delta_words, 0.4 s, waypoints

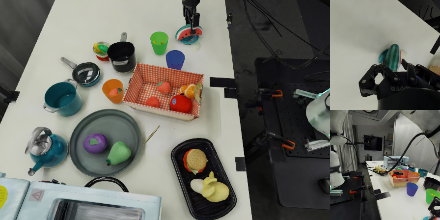R 118 692 777, 8 96 -26, 28 -27 -92, 61. Camera 739, 0 89 46, 100 0 0

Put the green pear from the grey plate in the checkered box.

R left 5 up 55 near 13 tipaway 0 open 21
